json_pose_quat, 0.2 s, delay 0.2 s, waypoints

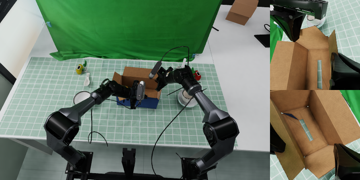R 403 -84 194, 41 34 -85, 85 -49 21, 0. L 307 -18 172, 23 -72 -65, -92 5 -38, 3. Camera -121 29 938, 52 1 -85, 6 -100 3
{"right": {"position": [0.403, -0.084, 0.194], "rotation": [0.039, -0.817, -0.506, -0.275], "gripper": 0.000}, "left": {"position": [0.307, -0.018, 0.172], "rotation": [0.152, 0.569, -0.709, 0.388], "gripper": 0.003}}

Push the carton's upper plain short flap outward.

{"right": {"position": [0.395, -0.094, 0.182], "rotation": [0.035, -0.817, -0.498, -0.288]}, "left": {"gripper": 0.000}}
